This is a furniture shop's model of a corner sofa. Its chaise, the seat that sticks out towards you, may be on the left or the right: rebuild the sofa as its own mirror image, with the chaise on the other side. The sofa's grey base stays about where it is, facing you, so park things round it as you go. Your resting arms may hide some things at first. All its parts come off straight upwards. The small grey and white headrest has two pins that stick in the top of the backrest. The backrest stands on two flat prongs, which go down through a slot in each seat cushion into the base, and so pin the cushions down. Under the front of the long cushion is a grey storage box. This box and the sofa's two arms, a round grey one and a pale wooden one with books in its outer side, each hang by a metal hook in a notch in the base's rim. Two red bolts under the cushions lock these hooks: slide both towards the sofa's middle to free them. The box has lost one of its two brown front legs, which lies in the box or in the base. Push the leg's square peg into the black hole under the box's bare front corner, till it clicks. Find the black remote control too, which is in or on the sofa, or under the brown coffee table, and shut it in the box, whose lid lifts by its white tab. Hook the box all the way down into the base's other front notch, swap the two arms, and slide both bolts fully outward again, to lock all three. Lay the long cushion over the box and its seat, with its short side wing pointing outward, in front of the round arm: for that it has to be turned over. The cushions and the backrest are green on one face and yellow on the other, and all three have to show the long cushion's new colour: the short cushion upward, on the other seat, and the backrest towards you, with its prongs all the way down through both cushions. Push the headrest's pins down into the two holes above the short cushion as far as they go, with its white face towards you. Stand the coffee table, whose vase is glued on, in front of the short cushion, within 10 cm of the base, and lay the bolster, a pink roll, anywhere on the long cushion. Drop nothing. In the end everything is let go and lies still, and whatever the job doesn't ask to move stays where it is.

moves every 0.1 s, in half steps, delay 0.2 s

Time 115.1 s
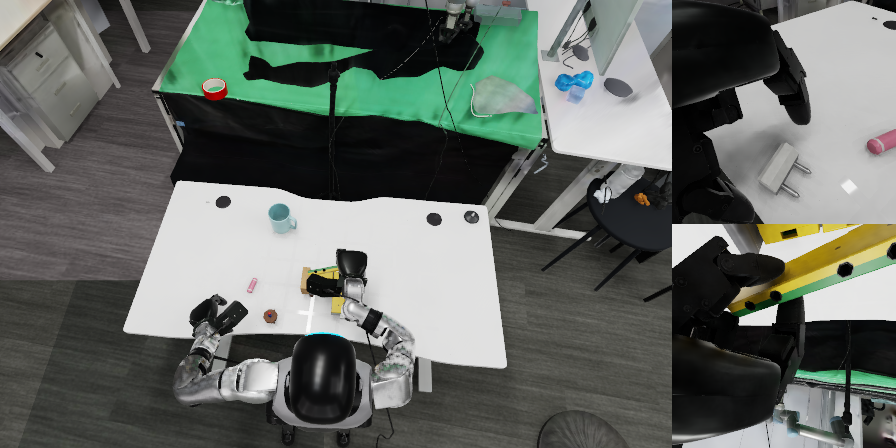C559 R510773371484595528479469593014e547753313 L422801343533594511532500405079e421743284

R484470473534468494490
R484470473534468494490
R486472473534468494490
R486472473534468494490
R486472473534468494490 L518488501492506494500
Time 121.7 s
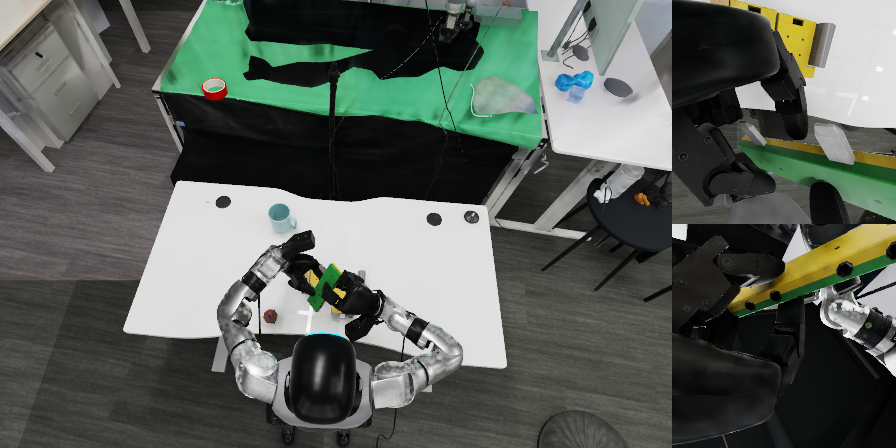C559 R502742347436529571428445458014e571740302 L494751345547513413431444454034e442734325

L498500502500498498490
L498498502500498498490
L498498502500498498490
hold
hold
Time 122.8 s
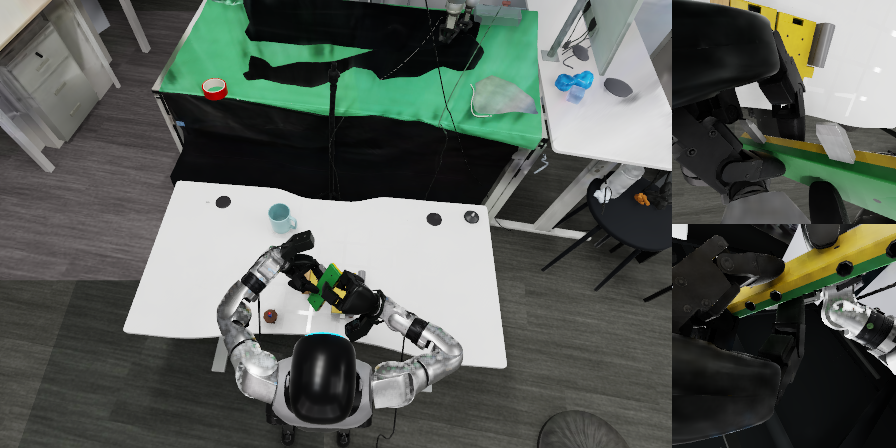C559 R502742347436529571428445458018e571740302 L494751345549512414432444453014e442735325

R500500500500500500510
R500500500500500500508
R500500500500500500507
R500500500500500500506
R500500500500500500506
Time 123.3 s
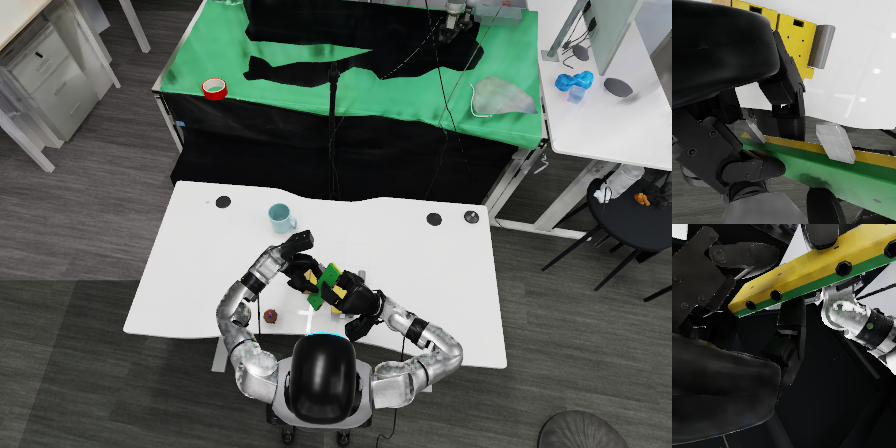C559 R502742347436529571428445458029e572740301 L494751345549512414432444453014e442735325

R511498483500500500506
R522498465500500500505
R529494452500500502505
R527486448504498504505
R516488467504498502505 L484514505509498510490
R503490484504498502505 L469526510519494519490
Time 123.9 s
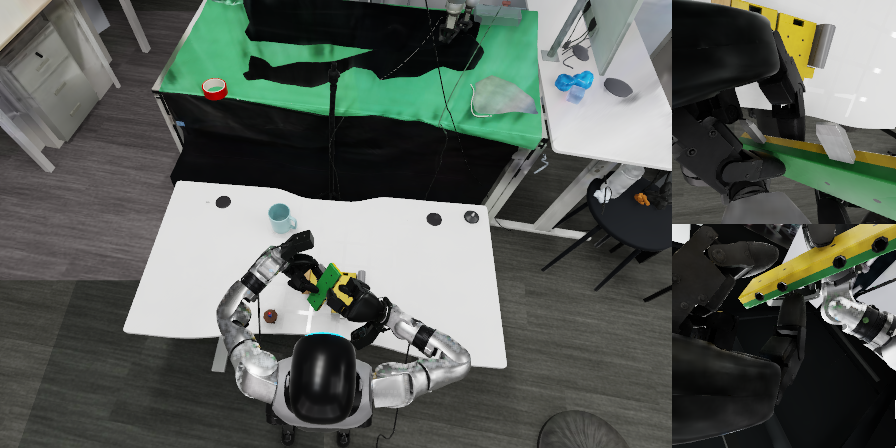C559 R506743342437531571427445459030e575738297 L494751345549512414432444453014e442734325

R504506492494504492508 L453536517528492528490
R510522491485508481508 L449538517532492532490
R512540493476512473519 L447538519534492532490
R510550495472512472518 L445540521534492534490
R508562502470514470528 L445538521534492534490
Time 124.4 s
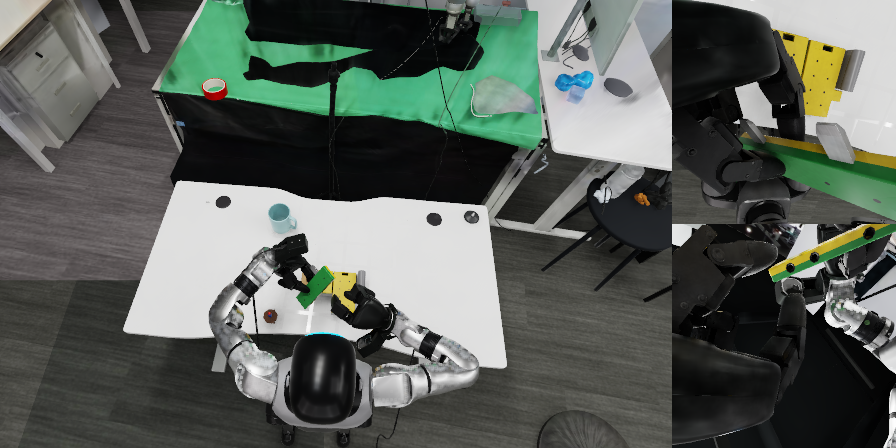C559 R509744338441537572422449463033e578734293 L486757348550533420444441441014e437733322

R508572508468514468524 L443538523534492534490
R505580514468512470531 L443538523534492534490
R505586520470514470526 L443536523532492534490
R505562514479510479519 L463524516523496523490
R507562514481510477526 L463522516523496523490
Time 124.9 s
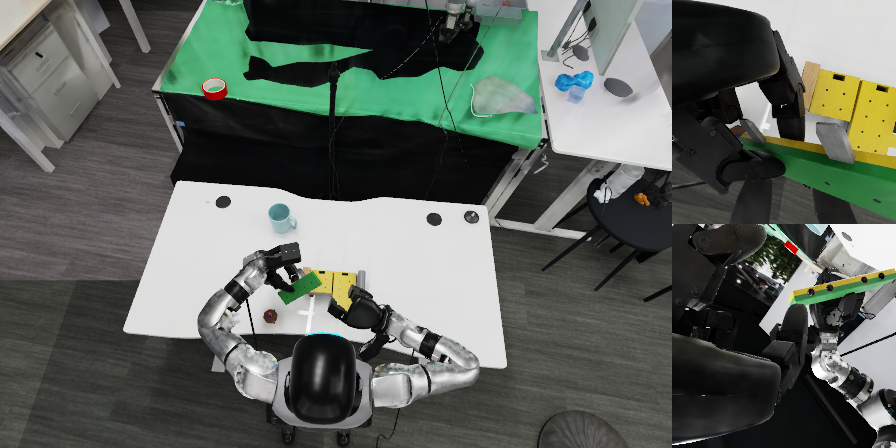C559 R511757340459563566410462481059e577734293 L474766352543562434463445425014e432732318

R505570518479510475522 L457526518525494525490
R503562516483508479517 L459522516521494523490
R505566518481508477518 L459524516523494525490
R507572522478510473514 L453528519526494527490
R503560518483508477511 L459524514521494523490
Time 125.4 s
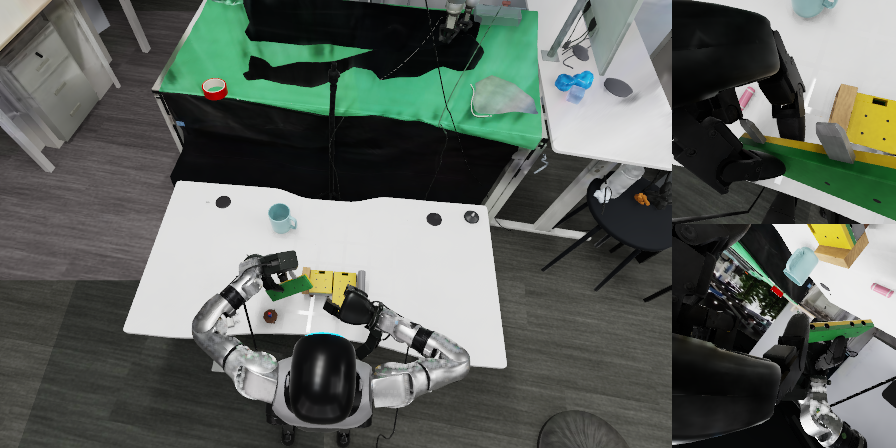C559 R511771344474577558404474493080e574740297 L466772355533578446474453416014e429732315

R507566516481510475508 L455526517525494525490
R507572518478510473507 L449532517530494530490
R505556516483508479506 L457524512523494525490
R509552512483508481505 L455526513524494527490
R509550512483508481505 L449534513528494530490
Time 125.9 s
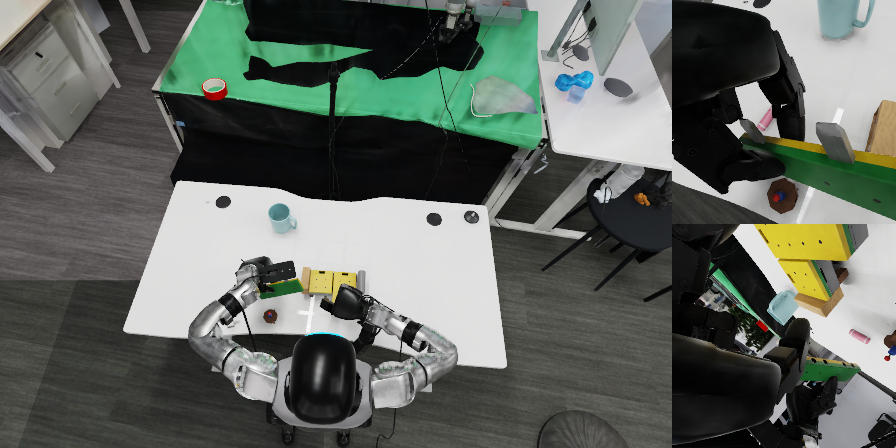C559 R511784348492588547400490502088e569744303 L457779357520590461485464408014e427734312

R504536508487506485505 L438546510534492536490
R506520504493504490505 L438548508536494536490
R502506500498502496505 L458530506525496525490
L464524506523498523490
L464526502521496523490
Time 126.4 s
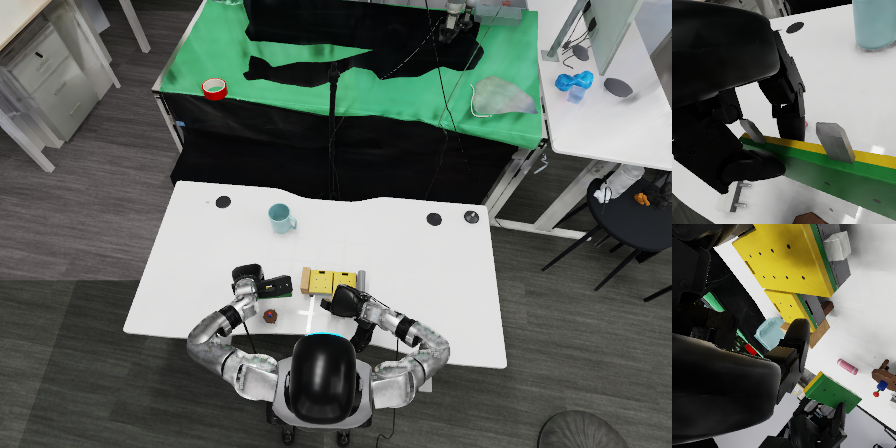C559 R513792350503592540400501507089e565746306 L447789358502598480495480402014e426738308

L464532498519498523490
L468524500517498519490
L472518502515498517490
L478516499511498513490
L478514497511498511490
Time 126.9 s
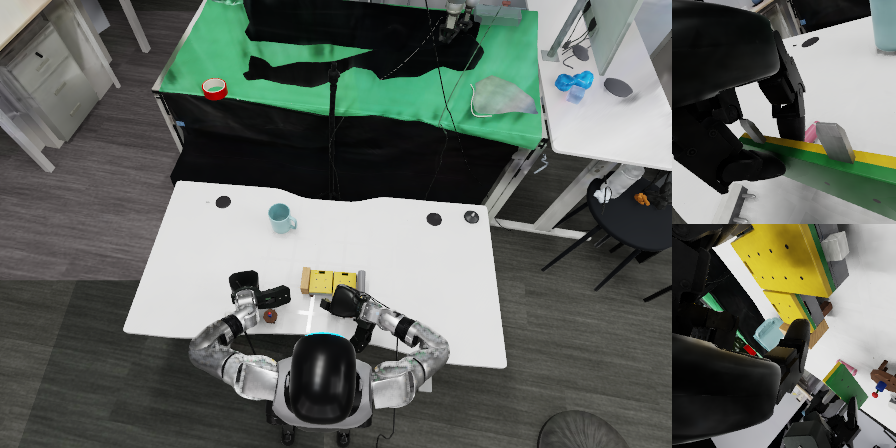C559 R512792349504592539400501507089e565746306 L442795358490599492499492400014e427743305

L480512497509500512490
L482510497509500512490
L482508499509500512490
L484512497507500510490
L486508497504500508490
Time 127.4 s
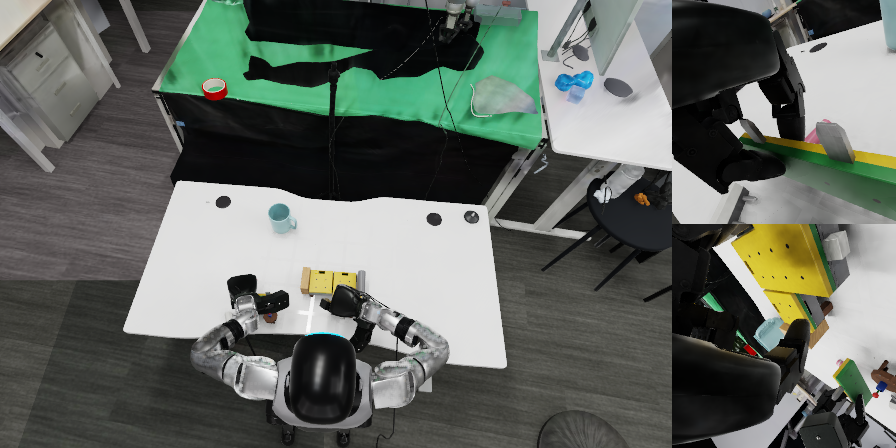C559 R512792350504592539400501507089e565746306 L439798357484599498500498400014e427745303

L490504499502500506490
L492500498
L492500498
L494500500
L494500500
L494500498
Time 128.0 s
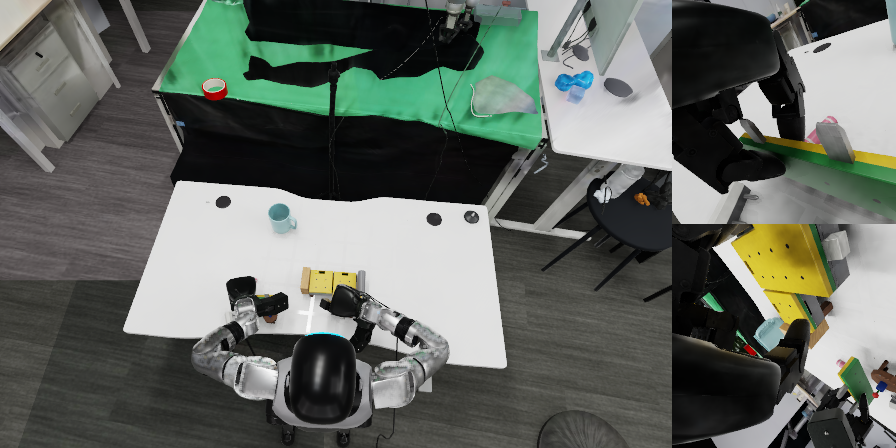C559 R512792350504592539400501507089e565746306 L438799357482598499501499400014e428746302

hold
hold
hold
hold
L500508500
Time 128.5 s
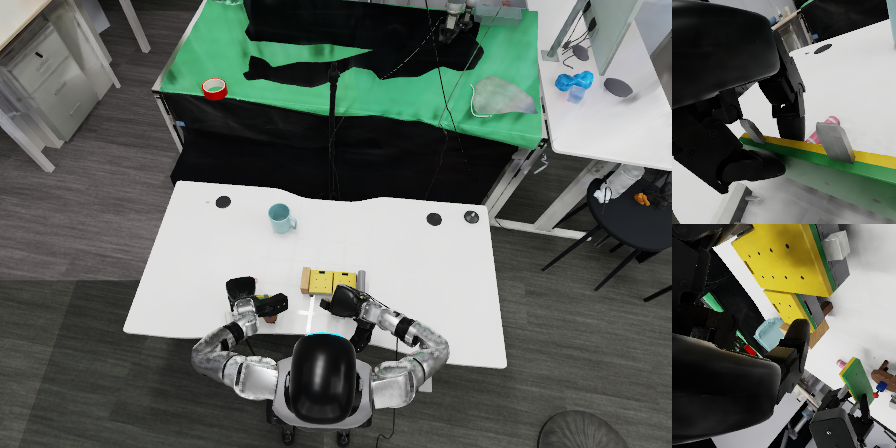C559 R512792350504592539400501507089e565746306 L437800357480598500500500400014e428746302

L500516500
L500520502500498500490
L502518502
L502518500
L500518500
L500518500
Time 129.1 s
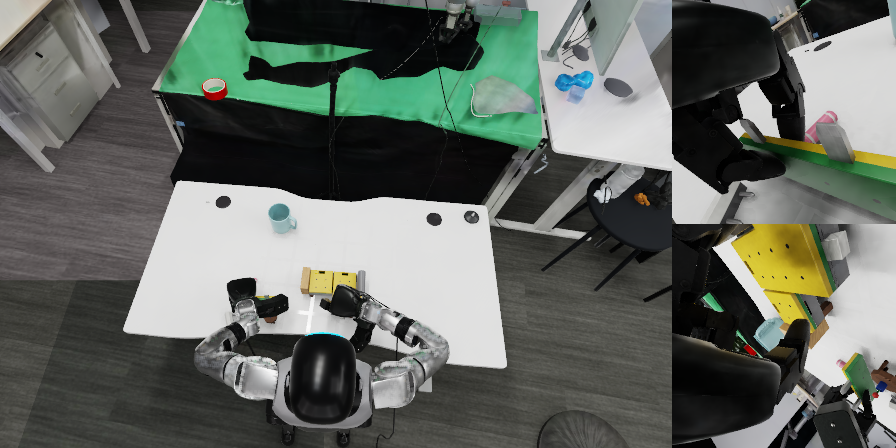C559 R512792350504592539400501507089e565746306 L437802357480598500501500400014e429748302

L502514500
L500508500
L500504498
hold
L502502498
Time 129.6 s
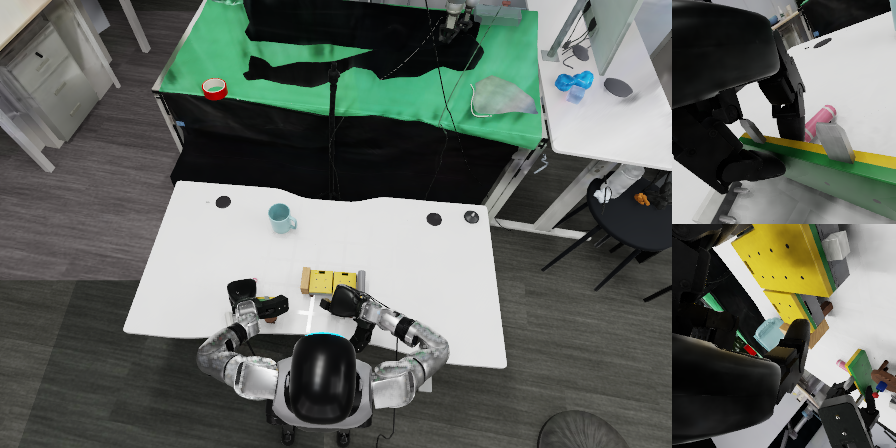C559 R512792350504592539400501507089e565746306 L437805357480598500501500400014e430749302

L502502500
hold
L502502500500500498535
L502502500500500498535
L502502500500498498526
L500500500500498500518
L500500498500498500512
L498500498500500500509
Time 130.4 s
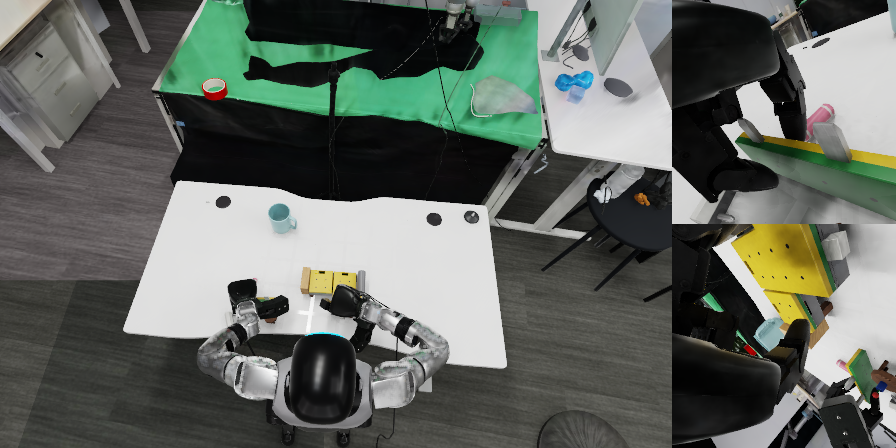C559 R512792350504592539400501507089e565746306 L437805357481598500501500400033e430749302

L500500500500500500507
L500500500500500500506
L500498500500500500506
L500498502500500500505
R502510500 L502488504502502500505
R504518502502504500500 L502480504504504500505
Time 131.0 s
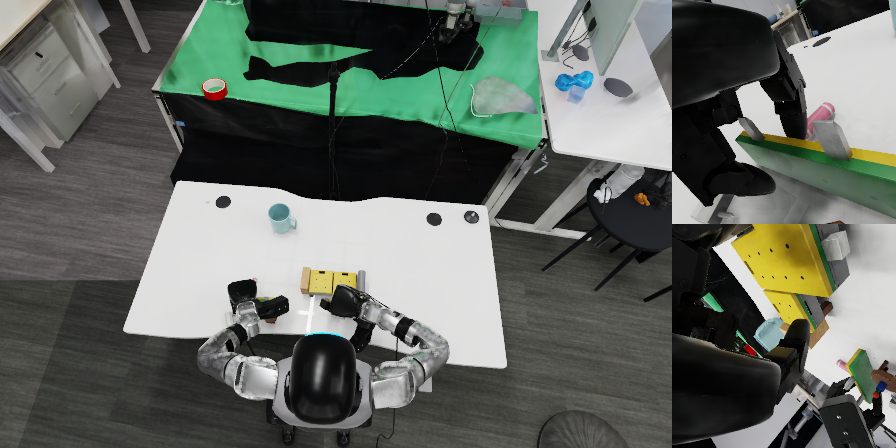C559 R512792350504592539400501507089e565746306 L437805357481598500501500400038e430749302

R504524502 L506472504502504498505
R504528500 L506468504502504498505
R502518500 L502478502502502500505
R504516500 L502482500500500500505
R502516498 L496482498498496502505
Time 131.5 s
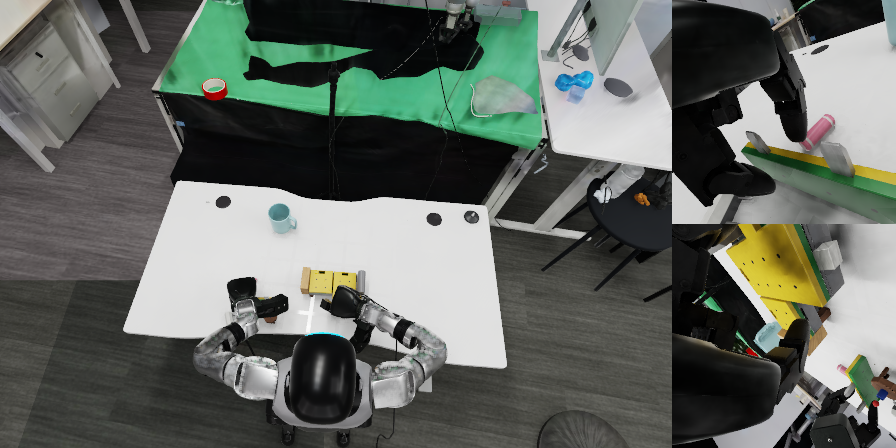C559 R513795350504592540400501509089e564748305 L438801357481598502499502400038e428747302

R502518498 L494480498498496502505
R502516496 L496482498498496502505
R502516496 L498488500500498502505
R500518496 L498494502500500500505
R500520496
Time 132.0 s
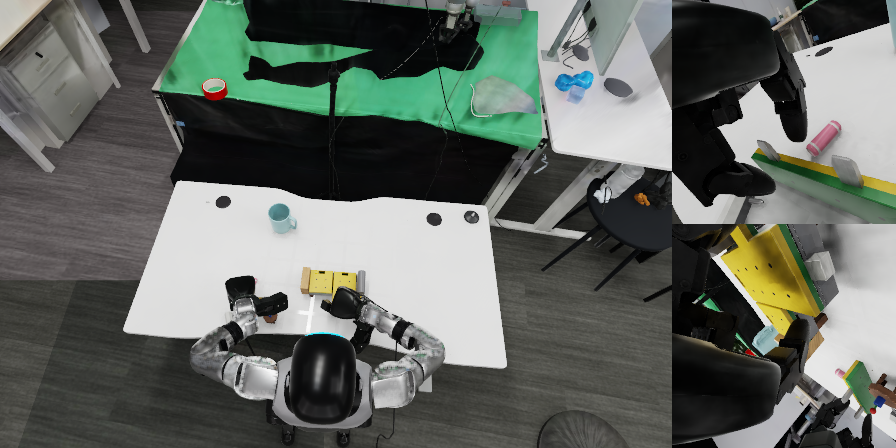C559 R513798350504592540400501509089e563749305 L437797357481598500501500400039e427745302

R502516496
R502510498500500498460
R502504496500500500460
R500504496500498500460
R502504496500498500460
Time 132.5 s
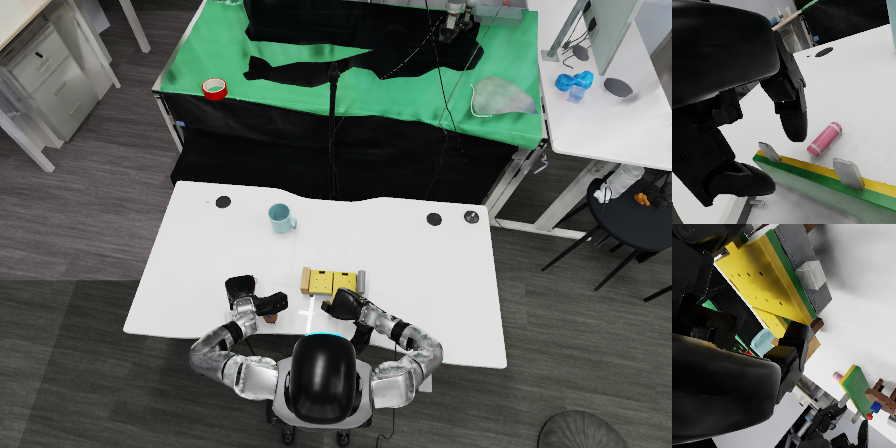C559 R513800350504592540400501509078e562750305 L437797357481598500501500400039e427745302

R502504496500498498460
R502504496500500498460
R502502496
R500502496
hold
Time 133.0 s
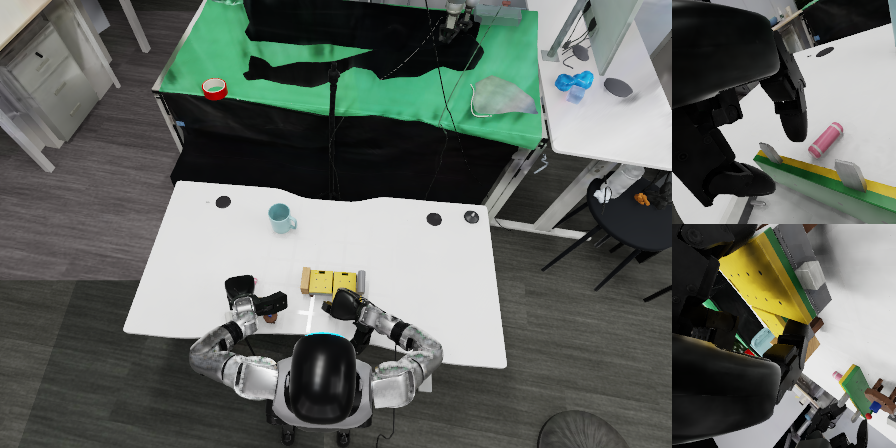C559 R513800350504591541400501509072e562750305 L437797357481598500501500400039e427745302

hold
hold
R496492500500498502490
R492480502502498502490
R490466503504498504490 L518490501500502500500
R490452509506498506490 L536480502500504498500
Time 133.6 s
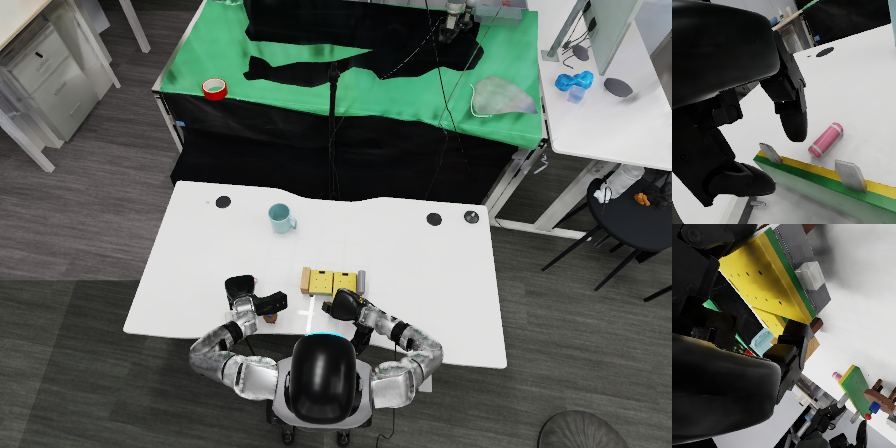C559 R513800350505591540400501509072e562750305 L437797357481598500501500400039e427745302

R493448510506500506490 L558472505500508496514
R491450511504500506490 L572472504498510492514
R490458509504500506490 L568474504500510494512
R498456506502502504490 L566476506498508494522
R506454502502504502490 L571478512498508494521
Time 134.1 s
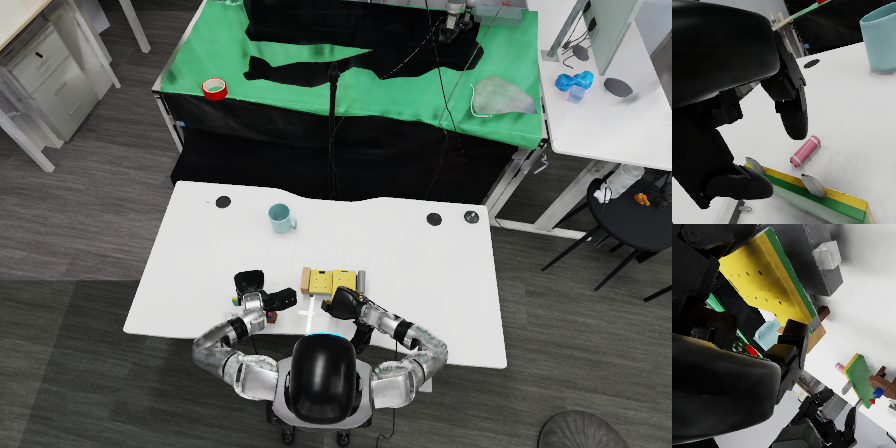C559 R512794349504591541400501508072e565748305 L447791359483599502496501400045e429744306

R508454500502506502490 L571478516498508494517
R522456493506508506490 L571482516498506494526
R539462484510512507490 L571484520498504494522
R547464481514514507490 L569488522498502494517
R551474481516514507490 L569494524498500494524
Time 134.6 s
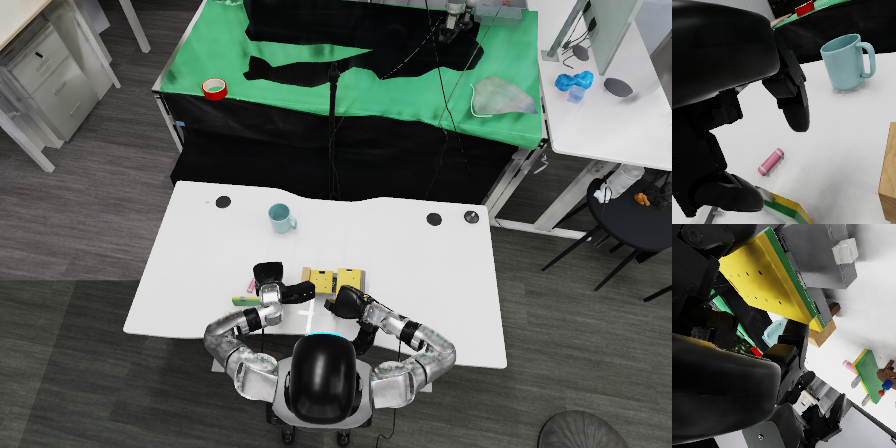C559 R517788347508591541401503512072e569744302 L462785363489599502490501401065e435744314

R555484481516512507490 L567500524498498494521
R561494481512512507490 L567502524498498494516
R559502483510512507490 L565512520498496494512
R559512485510512505490 L565522518498494494509
R561518485508512504490 L563524516500494492507
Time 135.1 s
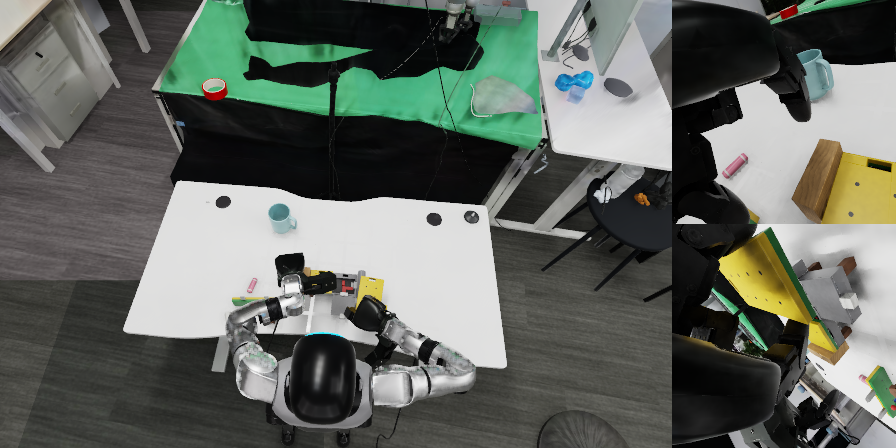C559 R531787339510590543403500523072e577738290 L478784369494600501490501401086e448746322

R567524486506514502490 L549520513502494494505
R569530488504514502490 L539520508502496496505
R567534488502514502490 L534520504502496496500
R567538488498516500490 L522514501
R567540486496516500490 L512506499
